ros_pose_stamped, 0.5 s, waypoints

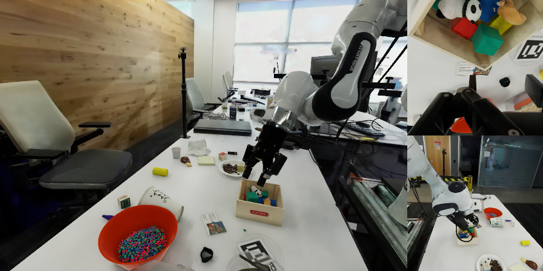R 449 61 121, 29 46 -84, -68 71 15, 62. Camera 441 585 430, 28 -90 -33, -95 -30 1
pose: {position: {x: 0.4491, y: 0.0613, z: 0.1206}, orientation: {x: -0.338, y: 0.898, z: 0.170, w: 0.225}}
gripper: {position: 0.0624}

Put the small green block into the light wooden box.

pose: {position: {x: 0.4419, y: 0.0505, z: 0.1847}, orientation: {x: -0.321, y: 0.946, z: 0.022, w: 0.027}}
gripper: {position: 0.0880}
